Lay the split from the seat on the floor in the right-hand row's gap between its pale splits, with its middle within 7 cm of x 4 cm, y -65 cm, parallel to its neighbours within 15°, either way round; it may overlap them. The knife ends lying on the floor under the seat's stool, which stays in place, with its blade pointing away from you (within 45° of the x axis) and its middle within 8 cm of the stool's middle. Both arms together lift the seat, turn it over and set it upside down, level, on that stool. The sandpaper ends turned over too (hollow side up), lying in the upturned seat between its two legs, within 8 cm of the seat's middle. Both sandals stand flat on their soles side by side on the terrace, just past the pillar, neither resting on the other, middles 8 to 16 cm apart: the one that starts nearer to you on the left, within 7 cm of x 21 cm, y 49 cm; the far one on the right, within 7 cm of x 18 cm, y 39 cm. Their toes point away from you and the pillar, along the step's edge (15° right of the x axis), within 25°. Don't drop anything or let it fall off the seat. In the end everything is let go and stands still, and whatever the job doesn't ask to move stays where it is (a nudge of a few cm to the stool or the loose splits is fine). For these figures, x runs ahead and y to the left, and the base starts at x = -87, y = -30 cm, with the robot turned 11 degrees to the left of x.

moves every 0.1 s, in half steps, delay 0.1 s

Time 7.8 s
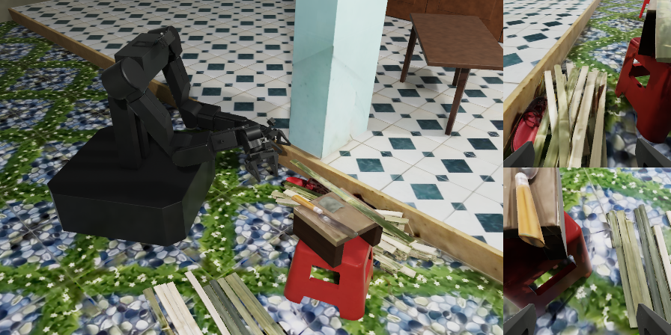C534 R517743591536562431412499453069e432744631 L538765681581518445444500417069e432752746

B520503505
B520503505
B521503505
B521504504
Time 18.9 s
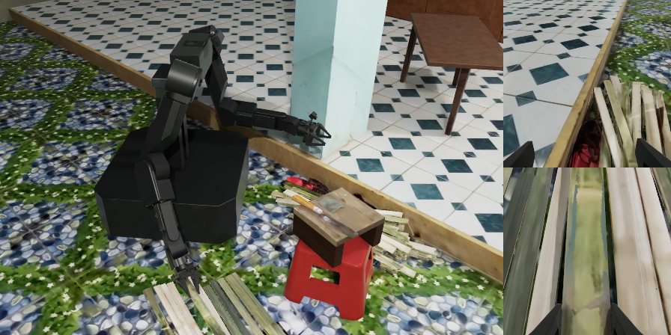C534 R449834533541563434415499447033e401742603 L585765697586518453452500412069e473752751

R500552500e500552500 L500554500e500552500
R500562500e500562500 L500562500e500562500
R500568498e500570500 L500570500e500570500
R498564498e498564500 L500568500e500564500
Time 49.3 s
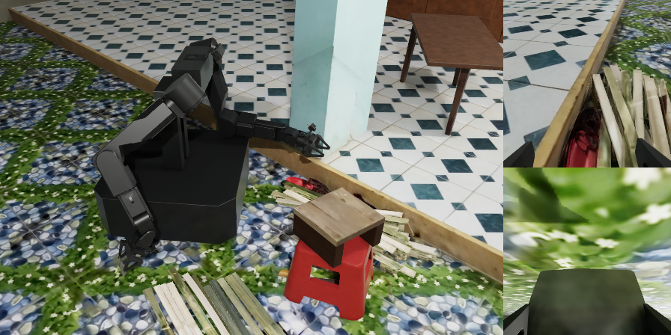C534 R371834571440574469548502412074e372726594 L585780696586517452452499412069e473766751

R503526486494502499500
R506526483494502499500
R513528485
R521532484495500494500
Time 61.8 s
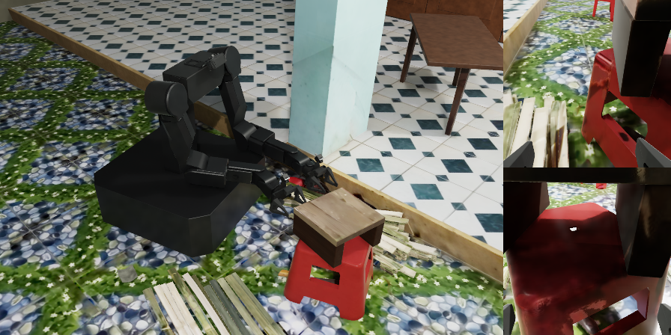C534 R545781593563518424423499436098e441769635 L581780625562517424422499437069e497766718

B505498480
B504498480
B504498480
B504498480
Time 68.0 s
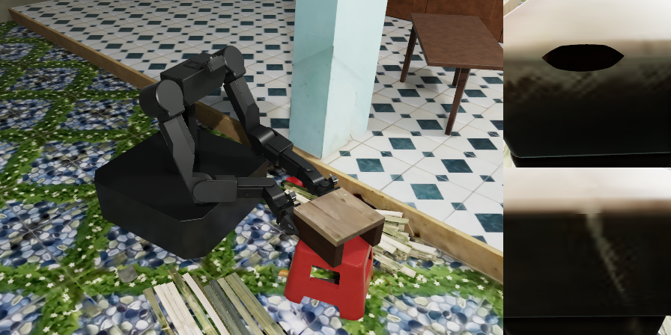C534 R548780563554518418416500445046e455756592 L589781590553518417416499446047e517756691

R498504501500500500490 L500502500500500500490
R498504501500500500490 L502502499500500500490
R497504499500502500490 L504502502500498500490
R497504499500502500495 L504502502502498499495
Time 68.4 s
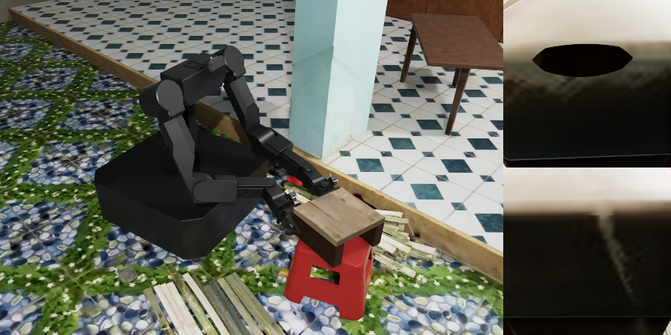C534 R549780564555518418417500445038e455756592 L588781590553518417416499446038e517756690

R497504499501500502495 L504502502500500500495
R498504501501500502495 L504502502500500500495
R498502501500500500505 L504502502500500500505
R488484515496500498500 L493484519496500498500
R479466530492500495500 L484464534492500495500
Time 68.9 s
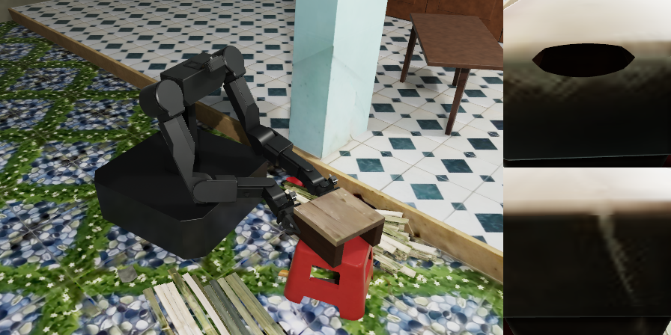C534 R548780564554518418416500445038e454756592 L588781590553519417416499446037e516757691

R482440535486498490500 L478438537485498491500
R493420530482494486500 L489414535479498485500
R511394510478494481500 L505386516474498481500
R523378495475494475500 L517364501472498478500
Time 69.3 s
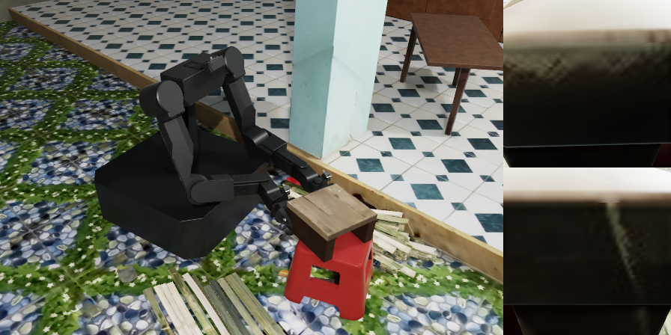C534 R542775570553511416416496446038e452758592 L583776595553513416416499446037e511761696

R530374484475494475500e516482476 L521364492469496477500
R531376478475494475500e514484477 L522366486469496477500
R529386475481494477500 L524370482471496480500e527484483
R529382468478492476500 L520364476470494479500e527480476
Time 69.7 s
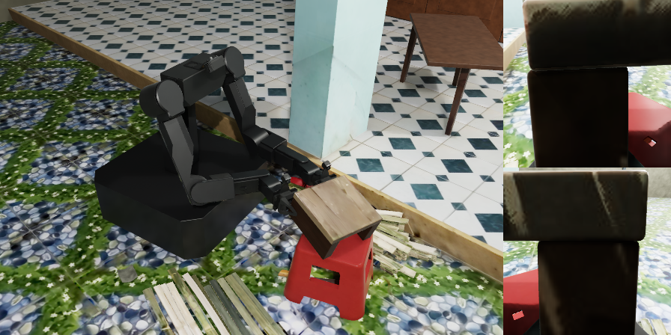C534 R546761568556498417417497444038e453756589 L585764594555499417417499445038e512760696

R531382455476490477500 L517362471473492476500
R531388452479486478500 L516366469475488478500
R535396443483482480500 L512372466476484480500
R535398436484480482500 L511376465478480481500
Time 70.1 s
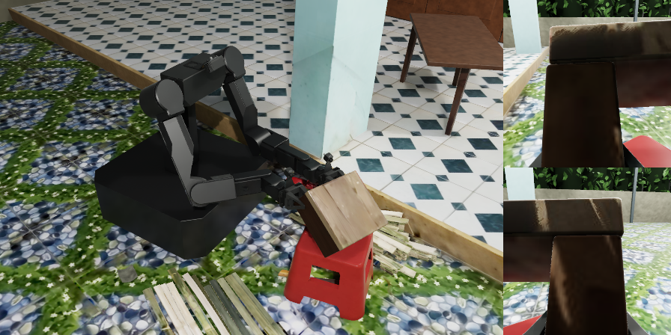C534 R552746560563482424423498436038e453751580 L589749590562484423423500437038e514758689

R539400433484478482500 L510382463479478482500
R539402433487476482500 L510390463480478484500e518468442
R531420443489482486500 L506406468484482486500e524468455
R520430452488490489500 L502418473487490487500
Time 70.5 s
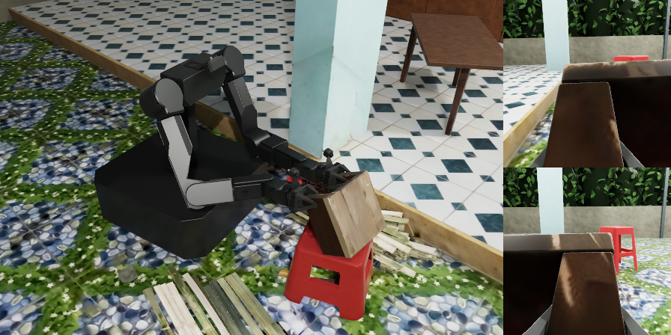C534 R559736550572475436434500425038e452746572 L592738585572476435433501426038e514755681

R511448472492496491500 L498434482489496490500
R507454484493498493500 L498444489490500492500
R505456492495498492500 L499446494492500491500
R503456493495498492500 L499446494492500491500
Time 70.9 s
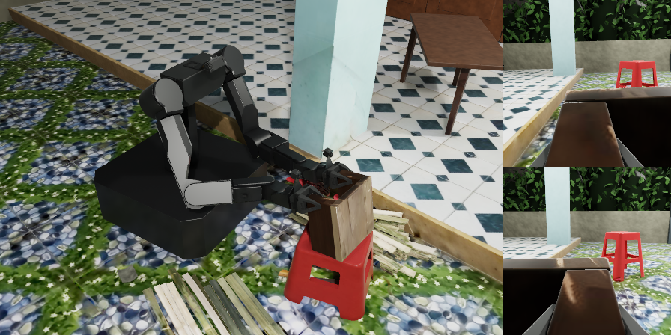C534 R561734547574474438436499423038e452743569 L592736583574474437435500424037e515753678

R502456492495500492500 L499446494492500491500
R502454492495500492500 L500446496492500491500
R503458493495498492500 L500448496492500491500
R502464496496500493500 L498456497493500493500
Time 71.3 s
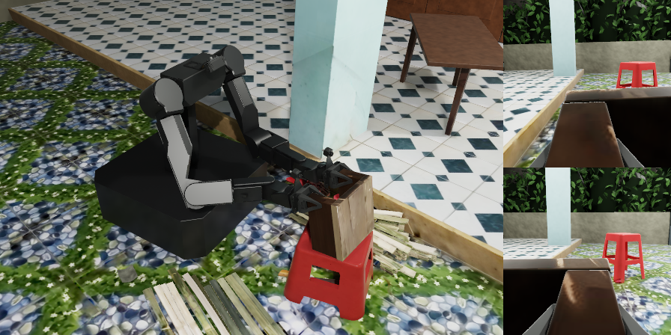C534 R561732546574472439436499423038e452743569 L592734583574473438436500423038e516753678

R499480498 L496470498494500494500
R499492503 L496484500
L497492499
L497494499
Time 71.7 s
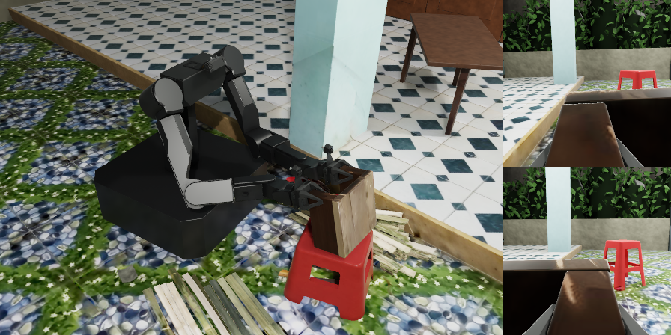C534 R561729546573469439436500423038e452742568 L592730582573470439436500423037e516752677

L497494499
L497496499
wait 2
R501504502
R502510499509498511500 L499504498509502511500
R503516498516498521500 L501510497517502520500
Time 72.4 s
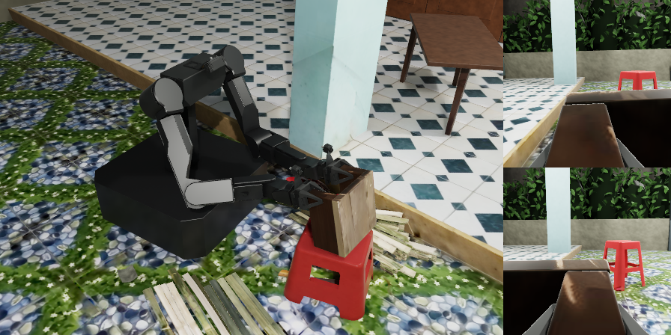C534 R561729545574472439436500423038e452741567 L592730582573472438436500423037e516752677

R501512502517498523500 L501508502518500522500
R503510501518500524500 L500508504519500523500e521494515
R501518502516498521500 L500514504516500518500e525492517
R503524505512498516500 L503516501514502510500
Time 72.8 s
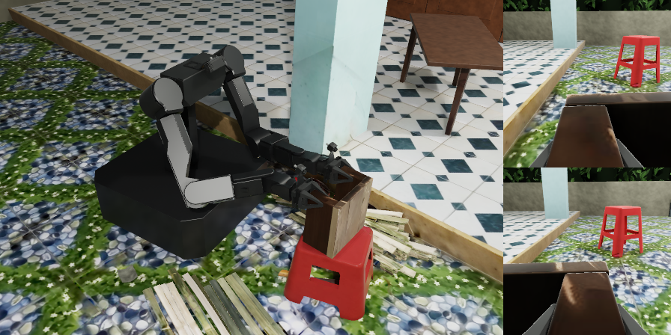C534 R561732544576494435435500424038e453738564 L591734581577496436436498423037e517752677

R504532507508498509500 L508520505508502505500
R504534507 L508526505504500502500
R503544505 L509536506e522494519
R500558504504500507500 L509550506507500503500e524494523
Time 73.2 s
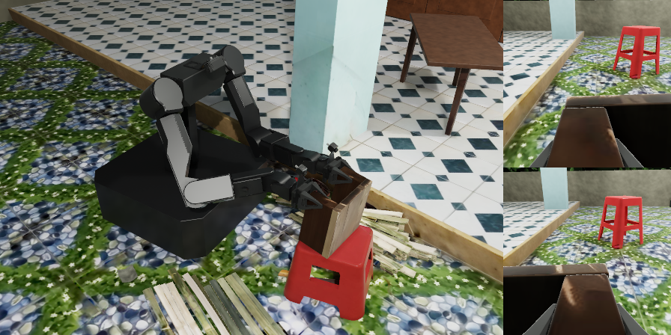C534 R561733544577496436436500423038e452737564 L591735581577497437437497423037e518751678

R498558504505500508500 L508542502510504501500
R501552506505500508500 L511544507509502504500
R501550506505500508500 L510544508508500505500
R500550507506500510500 L509542506508500505500
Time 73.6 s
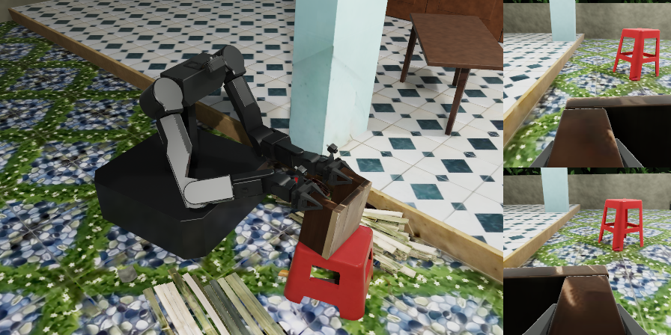C534 R561733544576494436436500423038e452738564 L591735581577496436436498423037e520750679

R500550507506500510500 L509544506509500504500
R500548507505500508500 L510544508510500505500
R501544506505500508500 L507542507509500506500
R499536506504500507500 L504540507506500506500
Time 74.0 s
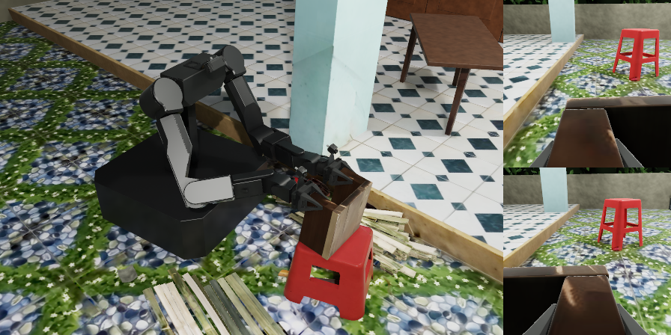C534 R561734544576495435435500424038e452738564 L591735581577495436436499423037e521750679

R497534502504500507500 L504540507506500506500
R498534504504500507500 L504538507506500506500
R498532501503500508500 L504536507506498506500
R498532504502498506500 L504532507505498504500
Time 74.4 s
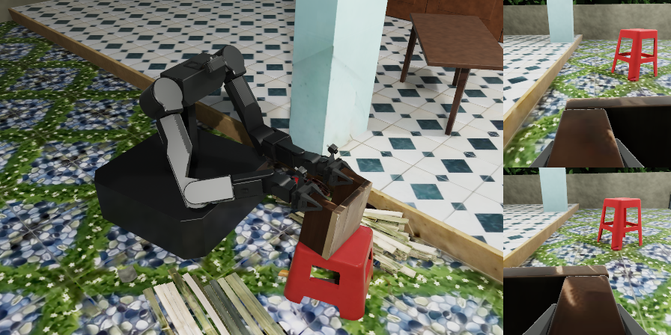C534 R561734543576495435435501424038e452738564 L592735580576495435435499424037e521750679

R497530502502500506500 L504530507505498504500
R497530502504500507527 L504530507506498506528
R498530504504500507527 L503530505506498506528
R498524504502500503518 L502516506503498501519
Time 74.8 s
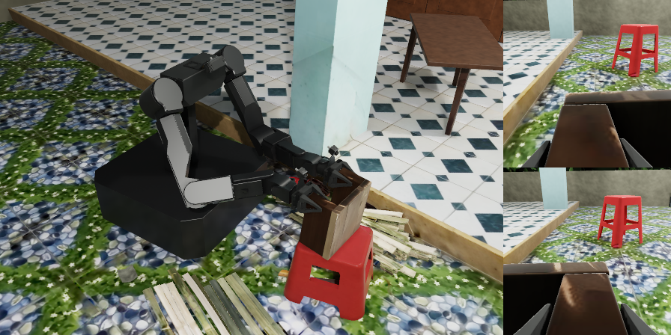C534 R561736543576497435435500424054e452738565 L592738581576498436436500423053e521750679

R500510504 L497502502
R499506503 L497496499
R499504503 L497496499
R499504503 L497496499
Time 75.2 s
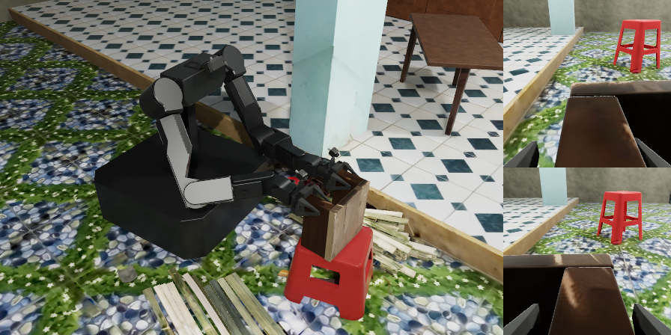C534 R561738543576498435435500424063e452740566 L592739581577499436436500423063e521750680

R494532509488500489500 L490524504487500487500
R487562513477500474500 L481552507476500473500
R480608513480502475500 L479604511480500475500
R475620502480506475500 L479628508481500477500
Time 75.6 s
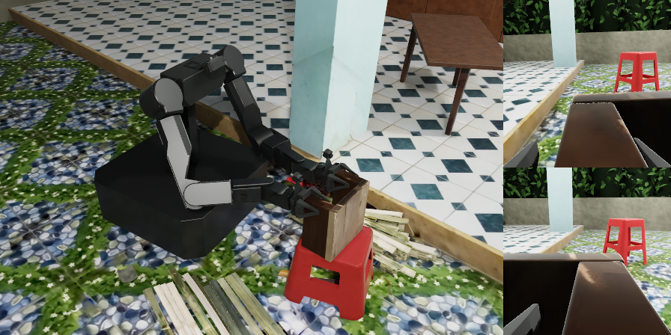C534 R561742548576478439437500422064e451744570 L590741583574476437436501423063e519752680

R480592491481506481500 L484602501483498485500
R487570487488508489500 L491576494489498493500
R489532483494506494500 L498526489492500498500e513480473
R497514483 L508498486
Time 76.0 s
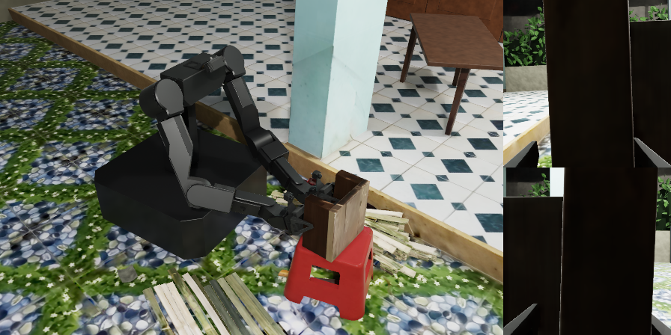C534 R557757550571460442437499423064e452751579 L587760586571460441436501423063e517752678

R497494488 L498478482
R498490489 L503478489
R498490489 L504478491
R498492489 L503482493
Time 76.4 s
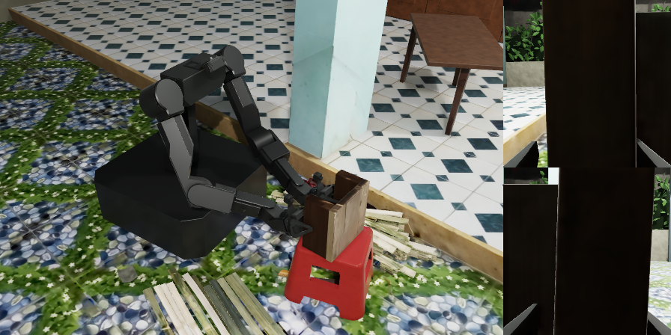C534 R557759549571461442436498423064e453751580 L587760585571461441436500423063e518751677

R499492491 L502490496
R500496496
R499496498
L499498498
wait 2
R500498500500500500460 L499500498500500500460
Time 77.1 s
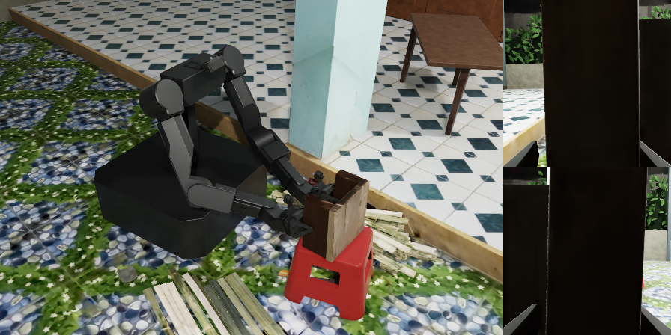C534 R557759548570460441435499424064e452751580 L587759585571460441436500423063e518751677

R500498500500500500460 L499500498500500500460
R500500500499500498460 L499500498500500500460
R500500500499500498463 L500498500500498500464
R500502500498500501463 L500498500500500500464
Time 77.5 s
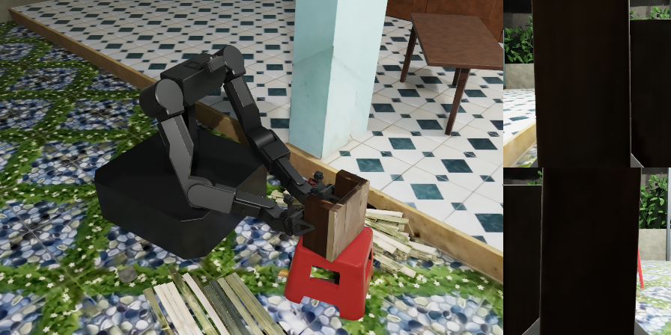C534 R557759548570461441435499424038e452751580 L587759585570460441436500423037e518751676

R500502500498500501463 L500500500500500500464
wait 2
R503474505508500509490 L502474503507500507490
R505448508514500519490 L505448508515498516490
R504430514518496522490 L501428513517500520490
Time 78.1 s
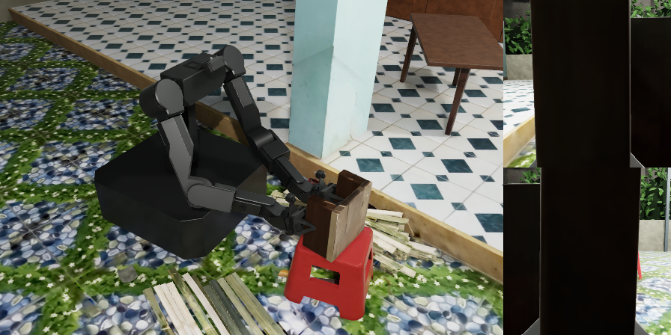C534 R558757547572470437434500425038e452750578 L588757584574469440437499423037e518751678

R506424517519494523490 L502422515519502523490
R511432510520494525490 L507430507520502525490
R518438505520494525490 L514436503519500523490
R521444499522496524490 L517440497521502522490e548468505
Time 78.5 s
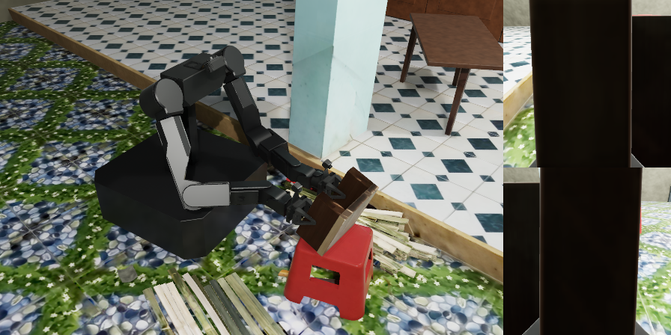C534 R558753548576502435435499424038e450745571 L588754584577503437437499423037e519753683

R521446496522498524490 L519442493521502522490e557458497
R518448496523498526490 L518446491521502522490
R519448493521496527490 L517448489519502523490
R519454493520496525490 L519454488520502525490
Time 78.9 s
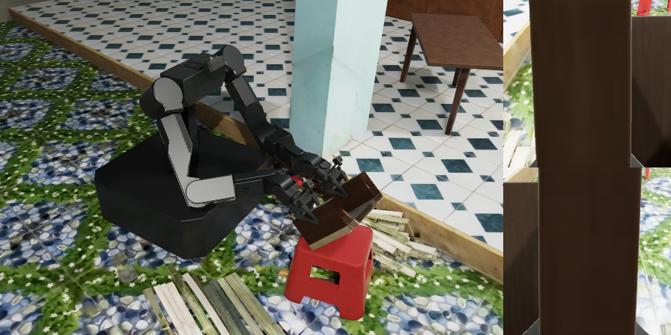C534 R560753547570536439435499424038e455736564 L590753584573536441437500422037e526747682

R521458492521498522490 L520456487519502523490
R520472490522500524490 L522468486521502522490
R520480490521498527490 L520480487522502524490
R517490489521500527490 L520490487524502527490
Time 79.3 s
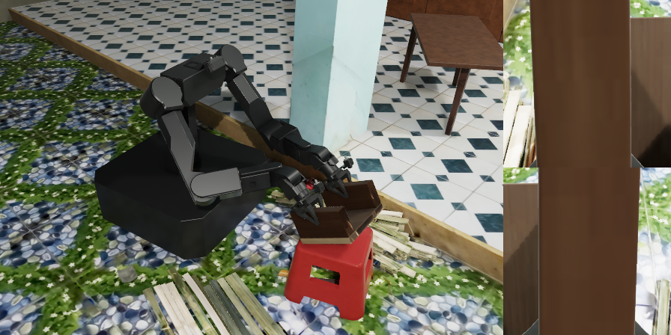C534 R560756547556567452436499423038e461726559 L590756584558566453437500423037e533738676

R516494488523500528490 L521496489524500527490e540428463
R518496487523500528490 L524496492524500527490
R518498487523500528490 L524496492526500526490
R518496487518502524490 L525496491520500521490
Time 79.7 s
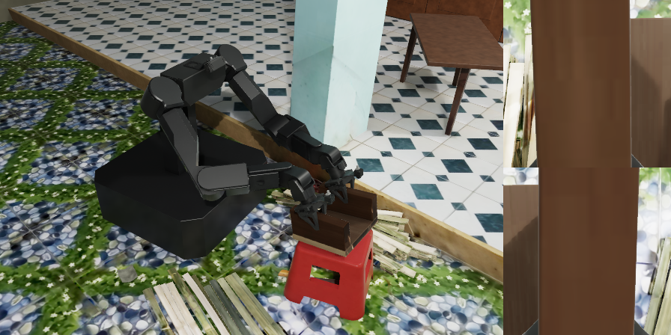C534 R560762548540585466436500423038e466719559 L590762584541585466436500423037e537728670

R517496485514502519490 L522498491515500517490
R516498488509500511490 L521502496512498511490
R512500490504500507490 L518506498507500507490
R512498493 L517504497
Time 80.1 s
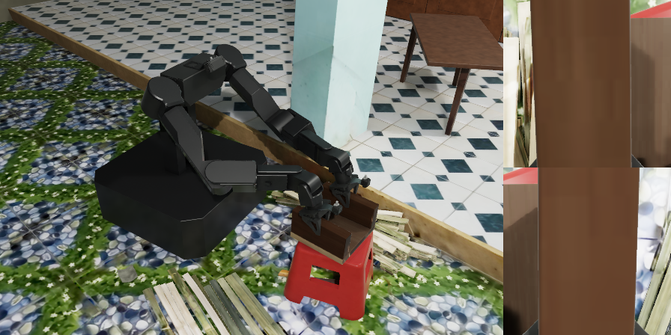C534 R560767547526594477435500424038e472715561 L590767583528593477436500423037e539718662

R514496491 L519500497
R514488491 L517490497
R510486494 L515484498
R508486495 L515484498
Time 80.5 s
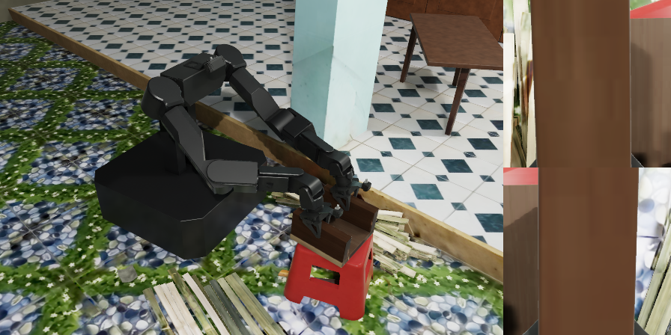C534 R561769547526594477436499424038e473715562 L591769583527593477436500423037e539717661

R508486495 L515484498
R508486495 L515484498
R508486495 L513484499
R507486496 L513484499
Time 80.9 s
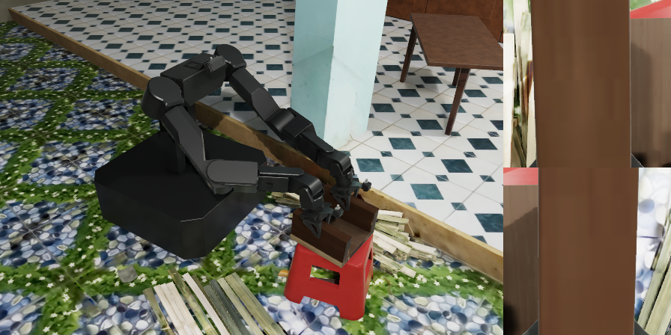C534 R561769547526594477436499424038e473715562 L591769583527593477436500423037e539716661

R507486496 L512486500
R507486496 L510486496
R506488499 L508488497e507486500
R505488497 L506488499
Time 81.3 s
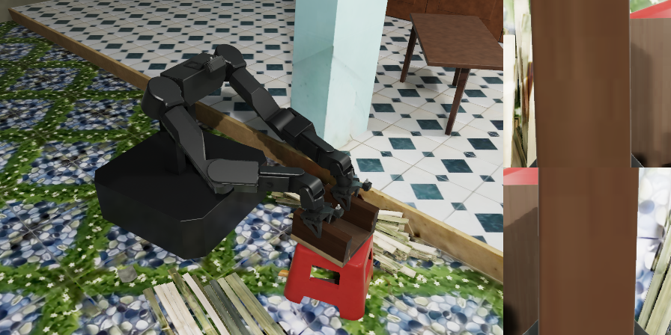C534 R562768546526593476436499424038e474715562 L592769583528593477436500423037e539716661

R503492501 L506490501
R501496502 L506492501
L504494500
L504496500
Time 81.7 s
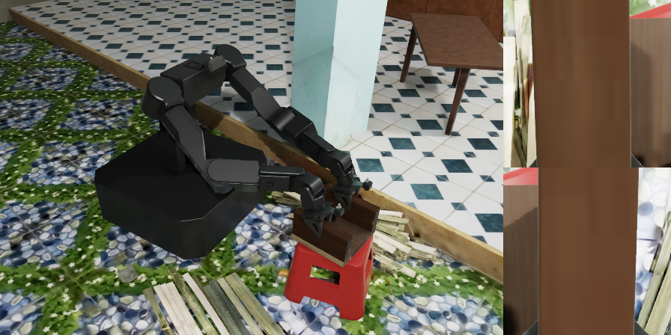C534 R562767546527593476436499424038e474714562 L592768582528593477436500423037e539715661

R501506502 L503504501
R501514502 L503512501
R499514503 L501514502
R498516504 L499514506
R496516505 L499514506
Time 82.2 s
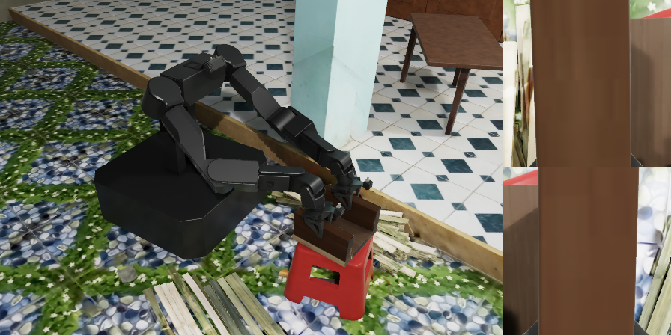C534 R563767546528593475436499424038e474714562 L593767582529592475436500423037e540715661

R496516505 L499514506
R496516505 L499514506
R496516505 L499514506
R495514503 L499512506
R495512503 L498510504
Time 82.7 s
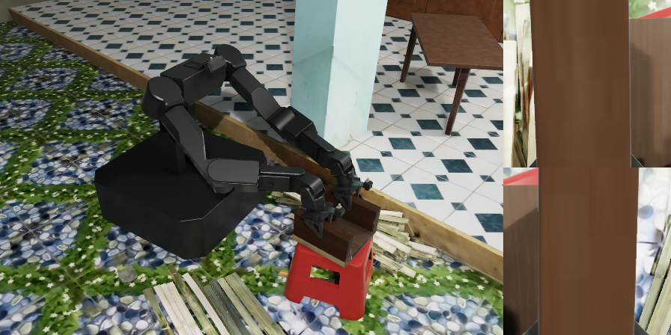C534 R563768546528593475436499423038e474714562 L593768582529593476436500423037e540715661

R497508502 L499508503
R497508502 L499508503
R497508502 L499508503
R497508502 L499508503
R497508502 L499506503
R497514502 L499514503
R497522502 L499520503
R497528502 L499526503
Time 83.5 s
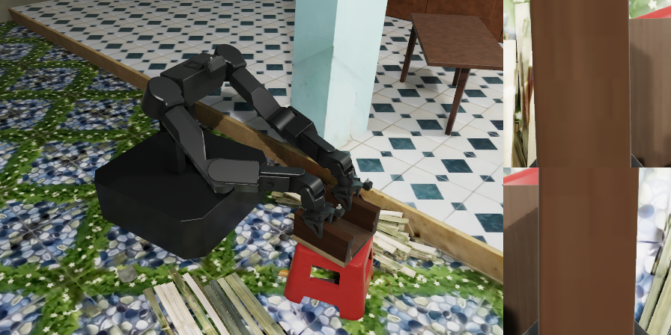C534 R563768546528593476436499423038e474715563 L593768582529592475436500423037e540714660

R492532503 L495532503
R489532502 L493530504
R488530503 L492528505
R488528503 L490526506502496503490
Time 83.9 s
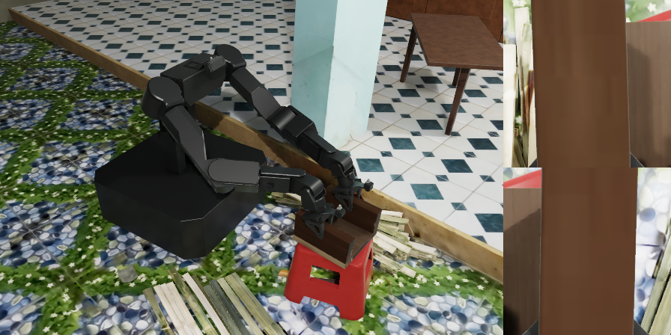C534 R564769545529592475436500423038e474715563 L594769582530592475435500424037e540713660

R489528505 L490526506503496505490
R488528503 L490526506
R489528505 L490526506
R490522504 L490526506
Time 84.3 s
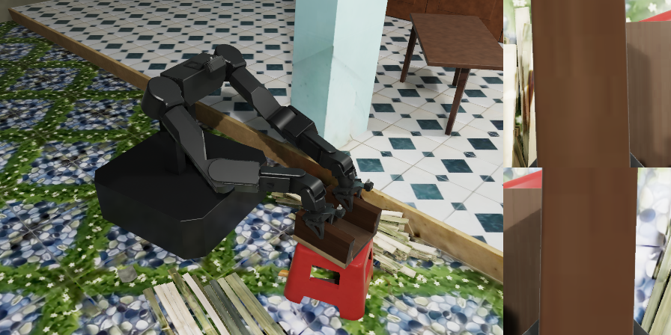C534 R564769545529592475436500423038e474715563 L594769582530592475435500424037e540713660

R490520504 L490526506
R489508502502502503540 L490514506502498503529
R490494504502502503540 L489500505502498503529
R494492501501502502540 L489502505502498503526
R502484499499500498533 L490516506502498503507
